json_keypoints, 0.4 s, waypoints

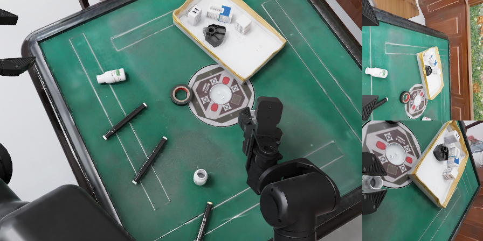R 526 -9 86, 56 43 -71, 60 -80 -1, 25. L 265 456 254, 76 -27 -59, -36 -93 -3, 108. Camera 166 -80 968, 24 21 -95, 67 -74 0
{"right": {"points": [459.1, -60.7, 171.5, 512.9, 8.6, 86.6, 539.7, -27.3, 86.2]}, "left": {"points": [173.6, 488.5, 325.4, 241.9, 396.3, 252.5, 287.5, 515.6, 256.3]}}

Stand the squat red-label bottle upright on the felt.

{"right": {"points": [468.4, -84.9, 169.7, 518.8, -14.8, 84.8, 541.4, -38.5, 84.9]}}
